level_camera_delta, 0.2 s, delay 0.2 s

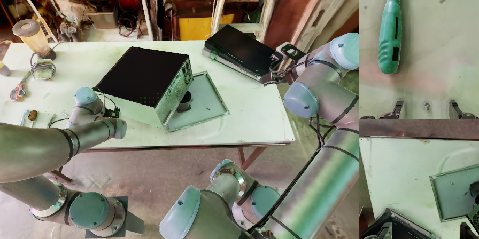R 349 583 492, -5 88 46, -100 -2 -6, 87. L -360 981 510, 2 100 3, 47 -4 88, 61. Camera 995, 1 86 50, 100 -1 0

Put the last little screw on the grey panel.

L500500500500500500439
